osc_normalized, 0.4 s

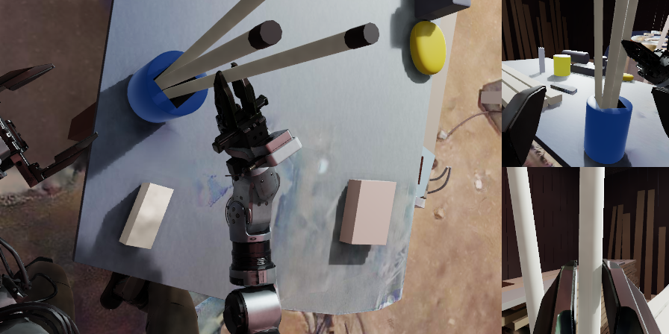R 384 91 222, 52 70 49, 81 -58 -3, 16. L 277 242 193, 78 -58 21, -60 -80 4, 81. Camera 182 279 789, 17 -41 -90, 33 -84 44

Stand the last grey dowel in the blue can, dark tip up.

[0.001, 0.003, 0.001, -0.006, -0.006, 0.003, -0.23, 0.000, 0.000, 0.000, 0.000, 0.000, 0.000, -1.00]
